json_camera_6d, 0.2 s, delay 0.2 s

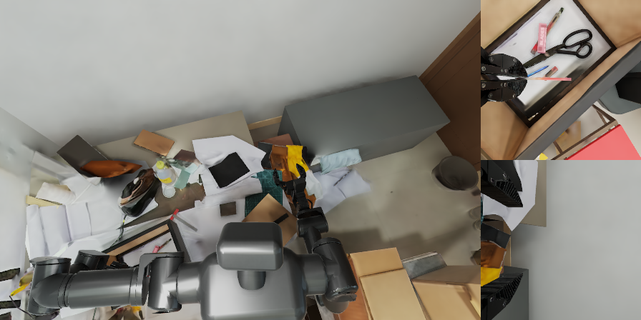R 229 28 1241, -21 -77 61, 97 -22 6, 105. L -517 546 1163, 15 45 88, -27 87 -40, 3. Camera 1394, -1 -41 -91
{"right": {"position": [0.229, 0.028, 1.241], "rotation": [-0.089, -0.604, -0.792, 0.974, -0.220, 0.058], "gripper": 0.105}, "left": {"position": [-0.517, 0.546, 1.163], "rotation": [0.951, 0.180, -0.250, -0.271, 0.875, -0.402], "gripper": 0.003}}

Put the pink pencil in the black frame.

{"right": {"position": [0.229, 0.028, 1.241], "rotation": [-0.089, -0.604, -0.792, 0.974, -0.220, 0.058], "gripper": 0.105}, "left": {"position": [-0.521, 0.575, 1.203], "rotation": [0.983, 0.117, -0.143, -0.166, 0.898, -0.406], "gripper": 0.000}}
